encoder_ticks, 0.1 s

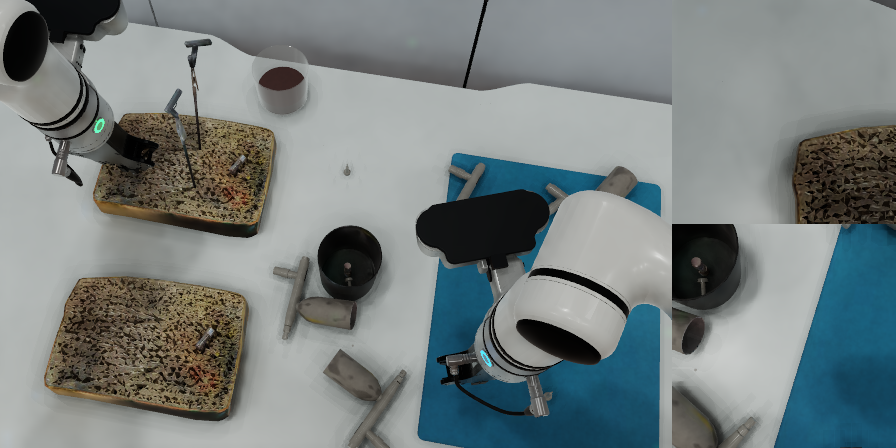R joints 65 97 -150 -79 63 69 52, 326 -85 47, 10 3 -99, 32 -95 1, 2. L joints -57 -88 148 32 -94 -48 -11, 482 307 49, 26 0 -97, 1 -100 0, 6. Camera 114 10 775, 42 8 -90, 19 -98 0
2785,3156,336,1152,2767,2830,2638,2,1402,1045,3734,2408,973,1503,1918,6

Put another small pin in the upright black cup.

2926,3228,405,1327,2841,2878,2596,0,1402,1045,3734,2408,973,1503,1918,0
